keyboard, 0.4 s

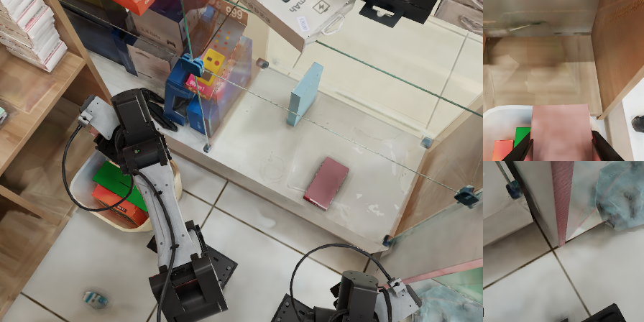R 259 894 36, 50 81 31, 54 -1 -84, 98. L -296 862 389, -68 61 41, 50 -3 87, 31. Camera 1065, 0 94 35, 100 0 0

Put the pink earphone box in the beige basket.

L> a33 f6 w19 x14
